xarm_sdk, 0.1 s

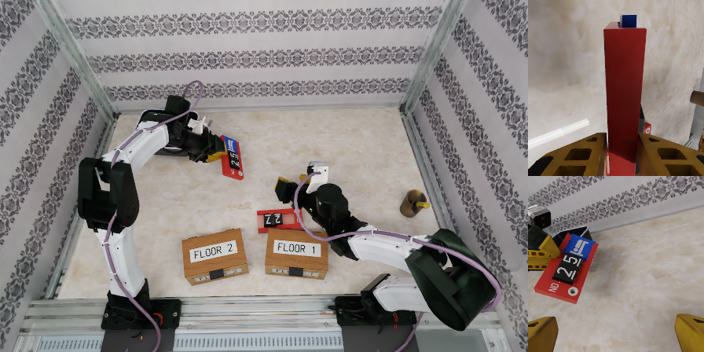R 314 -101 159, 85 48 -22, 36 -83 -42, 71. L 430 104 134, 16 -69 -71, 4 -71 70, 16. Camera -167 -41 893, 56 2 -83, -1 -100 -3
right.set_servo_cartesian([313.7, -101.3, 158.8, -117.6, -61.7, -35.6])
right.set_gripper_position(649)
left.set_servo_cartesian([430.1, 104.2, 134.4, 135.5, -4.9, 8.1])
left.set_gripper_position(147)

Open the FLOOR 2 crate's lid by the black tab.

right.set_servo_cartesian([292.4, -101.4, 139.0, -140.0, -65.5, -13.6])
right.set_gripper_position(640)
left.set_servo_cartesian([410.6, 137.0, 145.9, 133.6, -4.7, 5.1])
left.set_gripper_position(1)
